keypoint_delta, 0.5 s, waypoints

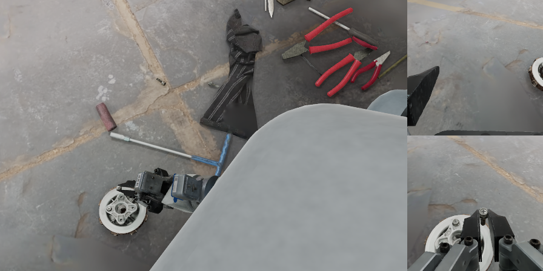R -181 1084 235, -83 53 17, 17 -6 98, 10. L -270 966 -13, -56 58 60, 73 -1 69, 101. Camera 1203, 0 95 31, 100 0 0

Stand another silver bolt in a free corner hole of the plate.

R497521499497495502494498483
